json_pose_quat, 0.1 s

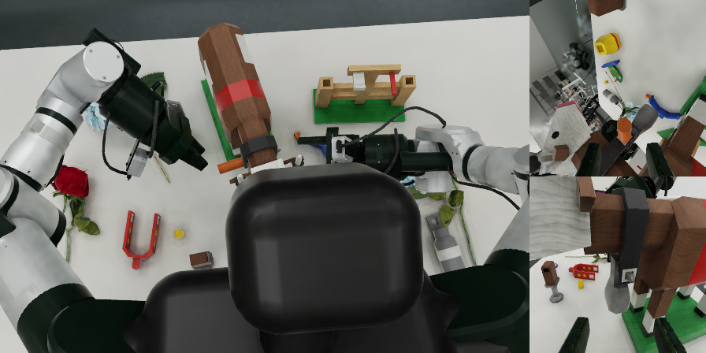R 313 -72 186, 11 98 -17, 99 -10 7, 58. L 323 126 243, -48 -64 -61, 70 14 -70, 39. Camera 60 26 1192, 22 -2 -98, -8 -100 0
{"right": {"position": [0.313, -0.072, 0.186], "rotation": [0.410, -0.551, -0.532, -0.495], "gripper": 0.058}, "left": {"position": [0.323, 0.126, 0.243], "rotation": [0.032, -0.485, -0.753, 0.442], "gripper": 0.039}}

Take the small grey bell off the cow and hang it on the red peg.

{"right": {"position": [0.321, -0.056, 0.172], "rotation": [0.454, -0.525, -0.570, -0.440], "gripper": 0.057}, "left": {"position": [0.328, 0.116, 0.243], "rotation": [0.041, -0.474, -0.763, 0.437], "gripper": 0.038}}
